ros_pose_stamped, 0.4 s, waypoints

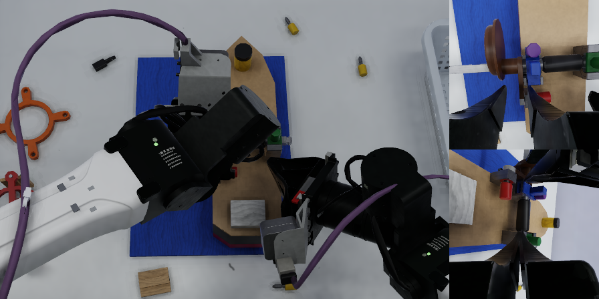R 268 -64 138, 39 85 -37, 52 13 85, 0. L 289 30 142, 65 -3 -76, -2 -100 3, 24. Camera 4 4 860, 37 0 -93, 2 -100 1
right_pose: {position: {x: 0.2680, y: -0.0640, z: 0.1383}, orientation: {x: -0.345, y: -0.751, z: -0.563, w: 0.000}}
right_gripper: {position: 0.0000}
left_pose: {position: {x: 0.2893, y: 0.0300, z: 0.1423}, orientation: {x: 0.938, y: -0.005, z: 0.345, w: 0.016}}
left_gripper: {position: 0.0241}

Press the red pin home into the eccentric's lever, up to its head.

right_pose: {position: {x: 0.2554, y: -0.1075, z: 0.1447}, orientation: {x: -0.338, y: -0.767, z: -0.544, w: 0.020}}
left_pose: {position: {x: 0.2705, y: 0.0288, z: 0.1499}, orientation: {x: 0.936, y: 0.017, z: 0.351, w: -0.009}}
left_gripper: {position: 0.0664}
